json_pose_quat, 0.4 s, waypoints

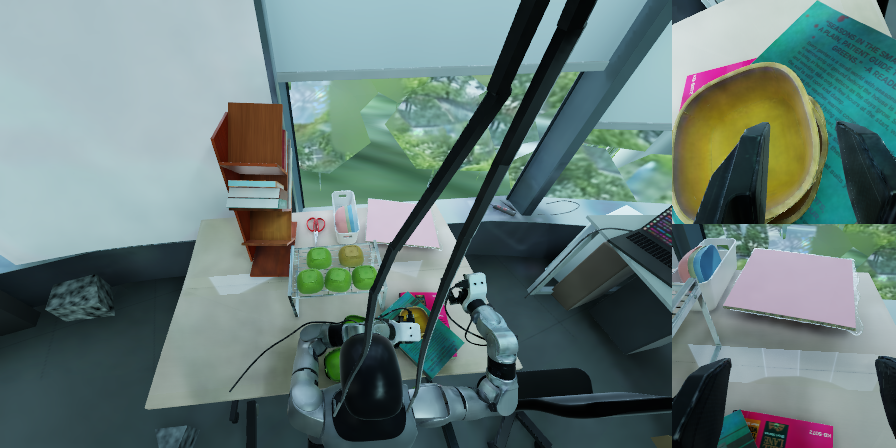R 315 -305 270, 95 13 -27, 13 -99 -1, 69. L 209 -190 137, 13 -84 -53, -93 8 -35, 30. Camera -115 66 1021, 67 -3 -74, -6 -100 -1
{"right": {"position": [0.315, -0.305, 0.270], "rotation": [0.043, -0.796, -0.049, -0.601], "gripper": 0.069}, "left": {"position": [0.209, -0.190, 0.137], "rotation": [0.230, 0.530, -0.697, 0.424], "gripper": 0.030}}

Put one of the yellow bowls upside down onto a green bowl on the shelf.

{"right": {"position": [0.315, -0.305, 0.271], "rotation": [0.043, -0.796, -0.049, -0.602]}, "left": {"position": [0.208, -0.193, 0.130], "rotation": [0.232, 0.531, -0.697, 0.423]}}
